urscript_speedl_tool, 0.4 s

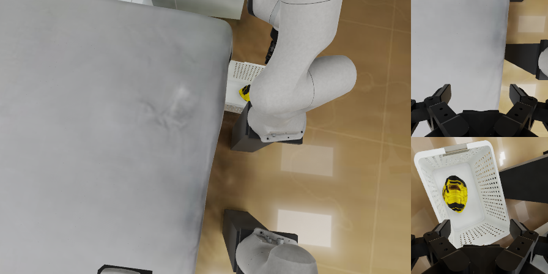R 298 992 534, -8 93 -35, -46 -35 -82, 85. L -146 588 -243, 3 100 1, 99 -3 -11, 85. Camera 1455, 0 99 16, 100 0 0

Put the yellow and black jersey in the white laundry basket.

speedl(in_tool([0.001, 0.002, -0.001, 0.00, 0.00, 0.00]), a=5) # right
rq_move(0) # right
speedl(in_tool([0.000, 0.000, 0.000, 0.00, 0.00, 0.00]), a=5) # left
rq_move(0) # left
